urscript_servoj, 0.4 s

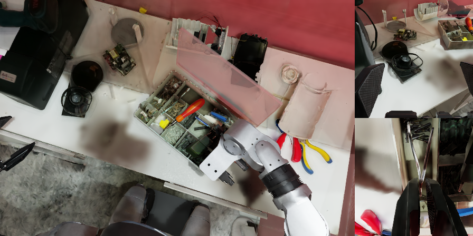R joints -107 -59 94 4 16 -18 79, 274 -109 60, -5 1 -100, 45 89 -1, 7. L joints 33 56 80 -1 -45 36 -83, 165 355 163, 85 -43 -28, -45 -89 2, 82. Camera 156 -17 760, 23 7 -97, 30 -96 0
servoj([-1.8704, -1.0372, 1.6476, 0.0625, 0.2806, -0.3122, 1.3760]) # right
rq_move(234) # right
servoj([0.5702, 0.9814, 1.3983, -0.0194, -0.7901, 0.6321, -1.4425]) # left
rq_move(0) # left

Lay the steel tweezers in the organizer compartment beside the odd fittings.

servoj([-1.8530, -1.0310, 1.6557, 0.0711, 0.2709, -0.3181, 1.3508]) # right
rq_move(255) # right
